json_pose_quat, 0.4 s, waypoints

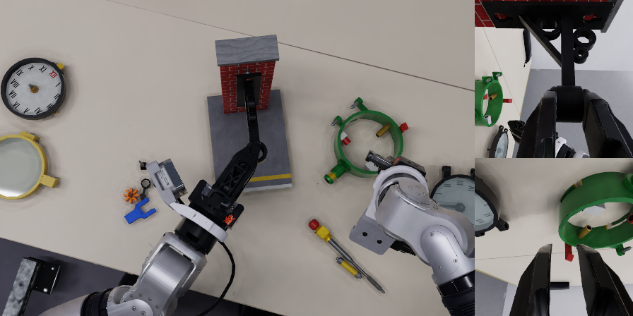R 326 -220 76, 47 -14 -87, 29 96 0, 21. L 291 -22 171, 92 -40 -1, 1 0 100, 18. Camera 142 -30 848, 20 4 -98, 18 -98 0
{"right": {"position": [0.326, -0.220, 0.076], "rotation": [0.253, 0.143, 0.956, -0.036], "gripper": 0.021}, "left": {"position": [0.291, -0.022, 0.171], "rotation": [0.592, 0.592, 0.390, 0.383], "gripper": 0.018}}

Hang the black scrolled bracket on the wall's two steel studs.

{"right": {"gripper": 0.020}, "left": {"position": [0.296, -0.021, 0.173], "rotation": [0.594, 0.591, 0.387, 0.386], "gripper": 0.000}}
